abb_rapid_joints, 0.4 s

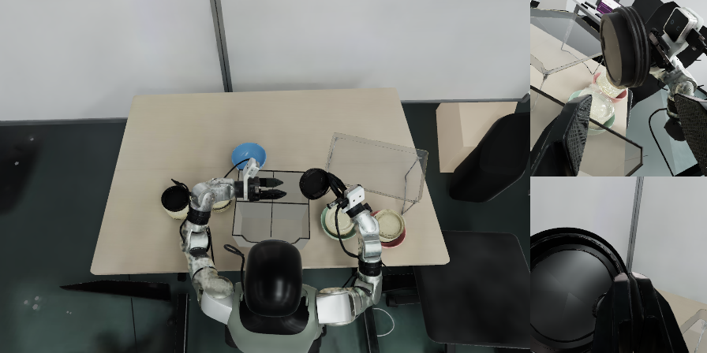R joints -27 -37 -21 -25 43 34 28, 351 -145 276, 78 58 21, 58 -81 11, 1. L joints -70 41 -9 12 -82 70 -31, 313 -8 270, 12 -99 -8, -83 -14 53, 59. Camera -122 11 1078, 50 3 -86, 5 -100 -1
T_ROB_R: MoveAbsJ [-26.7,-37.0,-20.7,-24.8,43.4,33.7,27.5], vmax, fine, tool0;
T_ROB_R: g_MoveTo 1.4;
T_ROB_L: MoveAbsJ [-69.7,41.4,-9.2,11.7,-82.4,70.0,-30.9], vmax, fine, tool0;
T_ROB_L: g_MoveTo 59.4;

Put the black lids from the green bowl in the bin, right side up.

T_ROB_R: MoveAbsJ [-25.6,-32.6,-18.6,-23.0,39.6,25.7,30.0], vmax, fine, tool0;
T_ROB_R: g_MoveTo 0.0;
T_ROB_L: MoveAbsJ [-74.0,38.5,-11.8,15.9,-79.7,68.9,-33.5], vmax, fine, tool0;
T_ROB_L: g_MoveTo 58.7;
